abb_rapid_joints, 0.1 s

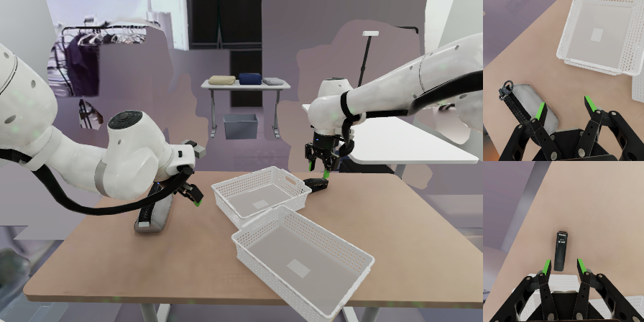R joints 3 25 13 -94 -7 120 76, 662 -250 89, 4 -2 -100, -82 -57 -2, 62. L joints -21 -15 -1 -156 -1 171 16, 477 215 103, 45 -20 -87, -55 -83 -9, 88. Camera -155 61 545, 89 -2 -45, -2 -100 1
T_ROB_R: MoveAbsJ [3.3,25.3,13.2,-93.9,-7.4,120.3,76.0], vmax, fine, tool0;
T_ROB_R: g_MoveTo 62.4;
T_ROB_L: MoveAbsJ [-20.8,-14.9,-1.4,-155.7,-1.2,170.6,15.8], vmax, fine, tool0;
T_ROB_L: g_MoveTo 87.6;

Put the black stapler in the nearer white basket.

T_ROB_R: MoveAbsJ [3.6,26.5,12.8,-91.8,-6.5,118.6,78.2], vmax, fine, tool0;
T_ROB_R: g_MoveTo 62.8;
